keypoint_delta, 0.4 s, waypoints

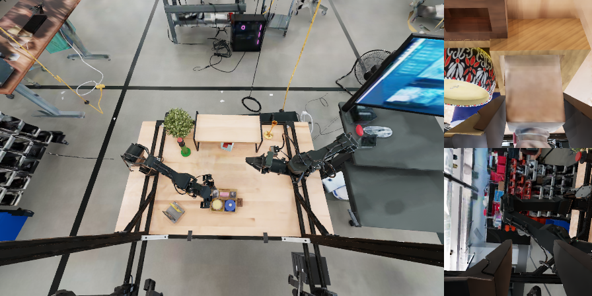R 107 651 241, -96 10 25, 13 99 10, 30. L -42 979 165, 62 78 -2, 4 0 100, 35. Camera 1037, 0 91 42, 100 0 0

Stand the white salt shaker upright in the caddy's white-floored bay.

R500500500501505500499496499 L500507500500501489501500511
